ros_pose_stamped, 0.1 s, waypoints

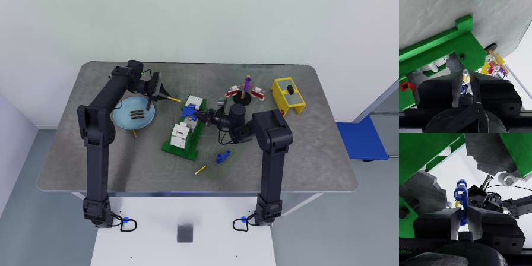R 417 -42 134, 33 94 -2, -77 28 58, 6. L 492 80 153, 9 -78 -61, 82 -29 50, 7. Camera -166 -34 928, 52 -2 -85, -1 -100 2
right_pose: {position: {x: 0.4173, y: -0.0420, z: 0.1341}, orientation: {x: -0.219, y: 0.679, z: 0.560, w: 0.421}}
right_gripper: {position: 0.0058}
left_pose: {position: {x: 0.4921, y: 0.0798, z: 0.1530}, orientation: {x: 0.786, y: 0.433, z: -0.165, w: 0.408}}
left_gripper: {position: 0.0072}

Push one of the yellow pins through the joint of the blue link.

right_pose: {position: {x: 0.4192, y: -0.0421, z: 0.1319}, orientation: {x: -0.217, y: 0.677, z: 0.561, w: 0.424}}
right_gripper: {position: 0.0000}
left_pose: {position: {x: 0.4915, y: 0.0799, z: 0.1533}, orientation: {x: 0.783, y: 0.437, z: -0.165, w: 0.411}}
left_gripper: {position: 0.0000}
